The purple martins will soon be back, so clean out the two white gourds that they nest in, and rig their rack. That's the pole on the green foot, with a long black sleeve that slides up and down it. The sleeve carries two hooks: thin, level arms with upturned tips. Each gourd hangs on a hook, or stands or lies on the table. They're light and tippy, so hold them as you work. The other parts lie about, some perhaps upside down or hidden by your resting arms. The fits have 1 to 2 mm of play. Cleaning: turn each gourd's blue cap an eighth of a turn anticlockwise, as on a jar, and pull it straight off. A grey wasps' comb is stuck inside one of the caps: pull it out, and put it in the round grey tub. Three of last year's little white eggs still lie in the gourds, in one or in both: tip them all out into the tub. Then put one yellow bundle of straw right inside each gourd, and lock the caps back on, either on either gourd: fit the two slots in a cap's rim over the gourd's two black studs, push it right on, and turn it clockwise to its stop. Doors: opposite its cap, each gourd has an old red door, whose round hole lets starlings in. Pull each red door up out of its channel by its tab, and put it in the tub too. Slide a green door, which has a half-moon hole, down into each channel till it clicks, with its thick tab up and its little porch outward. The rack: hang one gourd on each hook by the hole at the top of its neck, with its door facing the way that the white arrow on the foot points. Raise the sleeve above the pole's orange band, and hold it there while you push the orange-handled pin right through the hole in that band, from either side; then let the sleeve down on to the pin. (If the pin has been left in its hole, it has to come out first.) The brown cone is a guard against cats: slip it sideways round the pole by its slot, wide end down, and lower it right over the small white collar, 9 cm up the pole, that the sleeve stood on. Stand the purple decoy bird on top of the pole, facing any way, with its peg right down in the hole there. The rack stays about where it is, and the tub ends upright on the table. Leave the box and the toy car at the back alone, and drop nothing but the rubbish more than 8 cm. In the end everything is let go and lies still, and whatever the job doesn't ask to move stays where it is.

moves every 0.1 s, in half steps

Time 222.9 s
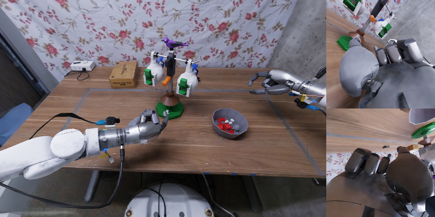C547 R593597369434571525483518403027e622552243 L492599339525494597596494474052e388545242

hold
hold
hold
hold
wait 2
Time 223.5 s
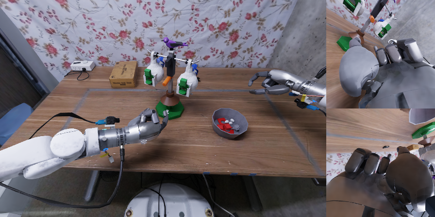C547 R593597369434571525483518403027e622552243 L492598339525494597597494474052e388545242

hold
hold
hold
hold
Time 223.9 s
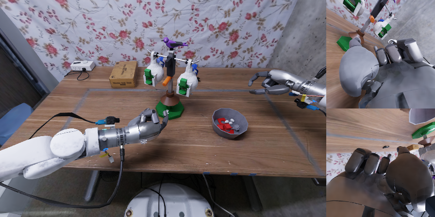C547 R593597369434571525483518403027e622552243 L492598339525494597597494474052e388545242

hold
hold
